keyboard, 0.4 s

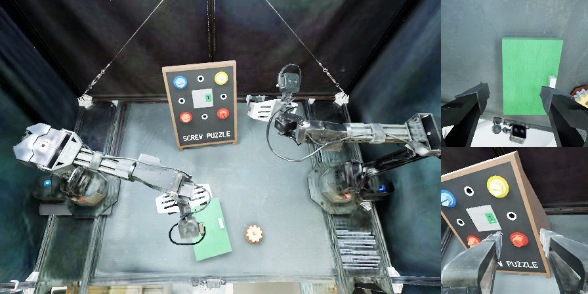R 108 630 481, -43 40 81, 88 40 27, 39. L -96 778 188, 2 100 -1, 96 -2 27, 54. Camera 962, 0 90 44, 100 0 0

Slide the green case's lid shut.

R> w1 L> a17 r10 w5 j1
